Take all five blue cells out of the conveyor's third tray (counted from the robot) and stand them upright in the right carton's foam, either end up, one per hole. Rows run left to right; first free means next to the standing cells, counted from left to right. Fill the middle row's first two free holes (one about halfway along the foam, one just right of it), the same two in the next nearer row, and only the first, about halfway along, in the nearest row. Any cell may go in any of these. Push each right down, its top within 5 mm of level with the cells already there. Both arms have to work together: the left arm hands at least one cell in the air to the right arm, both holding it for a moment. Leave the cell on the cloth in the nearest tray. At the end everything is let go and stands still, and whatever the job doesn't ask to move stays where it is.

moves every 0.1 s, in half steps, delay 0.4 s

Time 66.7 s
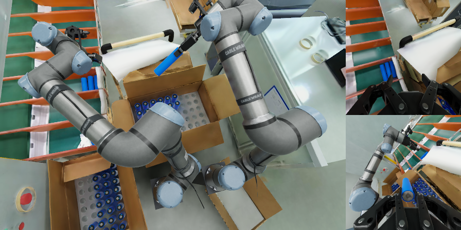C568 R518635371433563461516564575035 L411693395514593534599486497088

L385706476466472489500
L407680474471476491500
L434638478477482493500
L459592484485488494500
L476554490491492496500
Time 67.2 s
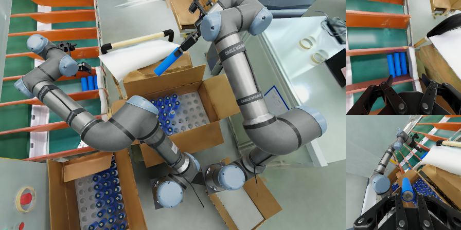C568 R518635371433563461516564575035 L391723394517597519597480516088

L489530496494496498500
L494516498
L498510499
L498506499
L500506500
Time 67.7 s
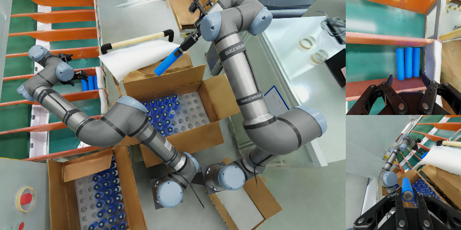C568 R518635371433563461516564575035 L383739391519598511594479525088

L500504500
hold
R501504496
R503516488504498495490
R507538477507498488490
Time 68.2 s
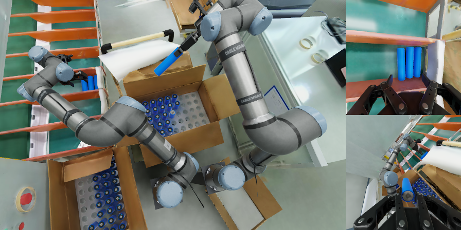C568 R518635371433563461516564575035 L382740391519598510594479526088

R511564461513498479490
R517590447517498473490
R525614437522498466490
R535634428528500462490
R545652425533502459490
R556664423538504459490
R566672427542508459490
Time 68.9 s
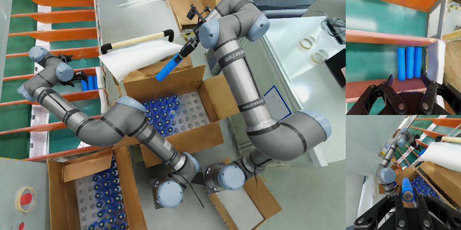C568 R519643366439571464521558579035 L382740391519598510594479526088

R573674430543510461490
R579672437546514465490
R582666445545516468490
R583654454545516473490
R579638463541516478490
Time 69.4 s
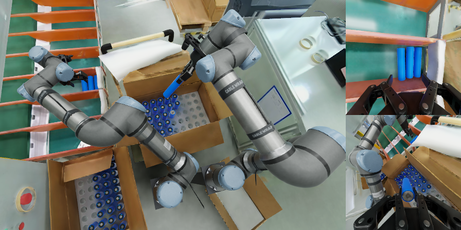C568 R527666355456587480532537587035 L382741391519598510594479526088

R572618471537516483490
R561596477531514487490
R547570484523510492490
R530546490515506495490
R517526494508504497490
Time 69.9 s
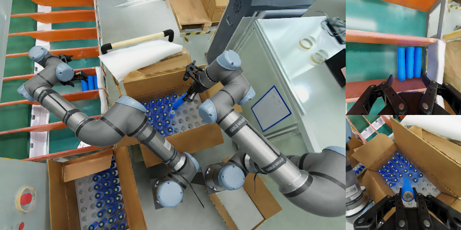C568 R539689347469595504543511590035 L382741391519598510594479526088

R510514497
R505508498
R503504499
hold
hold
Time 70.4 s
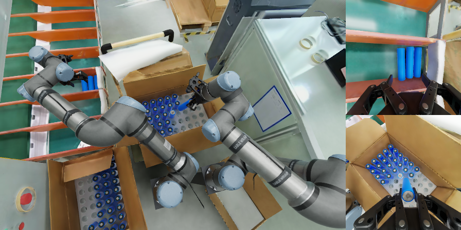C568 R545697345473595514547501588035 L382741391519598510594479526088

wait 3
L485534511501500498500
L460600531502500494500
L448636539503500493500
L454620533503500493500
L468588522
L480550512
L490526504
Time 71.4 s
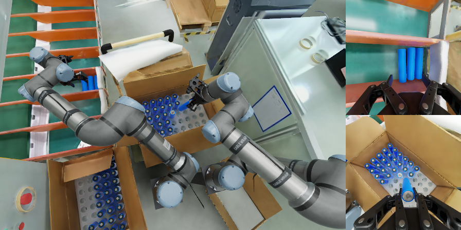C568 R545698345473595514547500588035 L380747393520597511594478525088

L495512502
L497506501
hold
hold
hold
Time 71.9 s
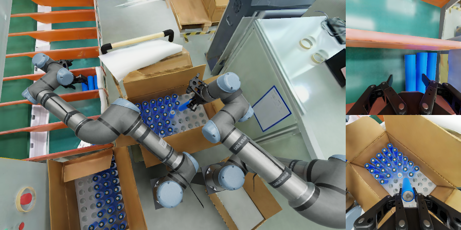C568 R545698345473595514547500588035 L376757396522597511594475525088

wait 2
R497524501
R496578505
R497630503
R500644500499500502490
R503616499
R503578497
R503544497
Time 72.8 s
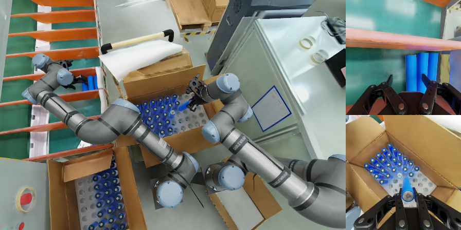C568 R544703345473595515547500588035 L376758396523597511594475525088

R503524499
R501512498
R500506500
hold
hold
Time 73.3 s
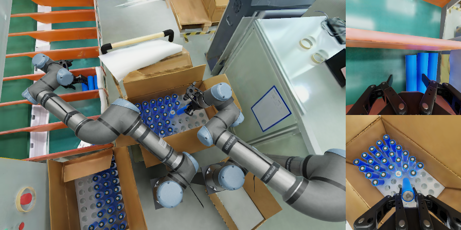C568 R545716345472595515547500588035 L376758396523597511594475525088

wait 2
R500508500 L498508499
R500516500 L498514499
R500520500 L498514499
R500520500 L498514499
R503516499 L498512499
R505512498 L498508499
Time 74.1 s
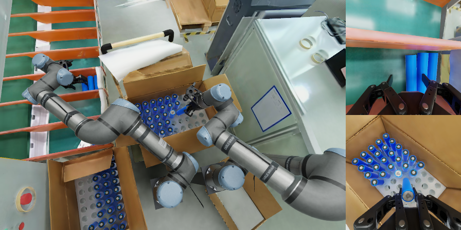C568 R545718345472595514547501588035 L376758396523597511594475525088

R505508498499498497490 L499506497
R503504499498498495490 L498504499
R497504501495500491490
R490502504493500486490
R484502509492500482490
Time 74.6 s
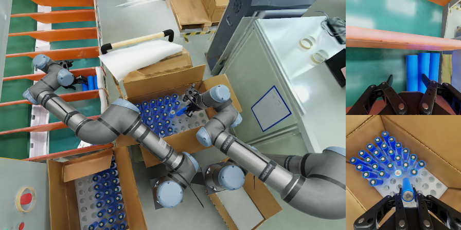C568 R545720345472595514547501588035 L376759396522597511594475525088

R481502510490500481490
R480502512491500479490
R481502510490500481490
R483502510491500484490
R484502509491500484490
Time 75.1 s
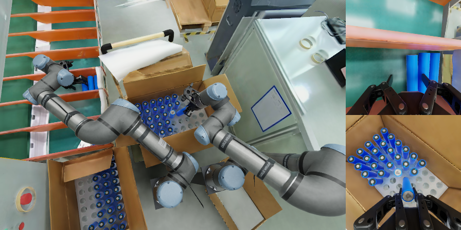C568 R544721346478597511547501588035 L376760396522597511594475525088

R486502509493500486490
R486502507493500486490
R486502507494500489490
R489502506496500490490
R490502504495500491490
